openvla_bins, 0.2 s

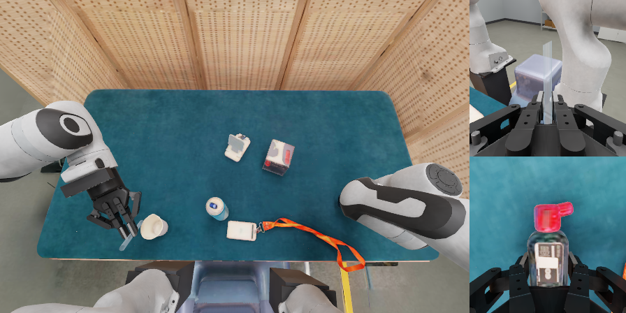R 406 161 699, 0 36 93, -29 89 -35, 44. L -264 184 504, 41 91 9, -88 42 -20, 10. Camera 761, -1 -37 -93

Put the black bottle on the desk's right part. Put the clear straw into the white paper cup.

128 129 131 128 128 128 13 129 130 127 125 129 127 1
